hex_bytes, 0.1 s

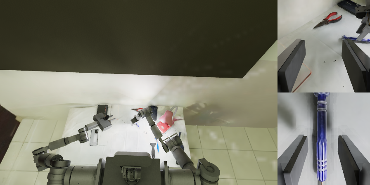R 2 1402 609, -12 98 18, 85 1 52, 26. L -210 1246 584, 65 49 57, 66 0 -75, 32. Camera 1435, 1 82 57, 100 -2 0

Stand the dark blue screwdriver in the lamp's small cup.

7DF7F482A806800808AAD800800800800800800995
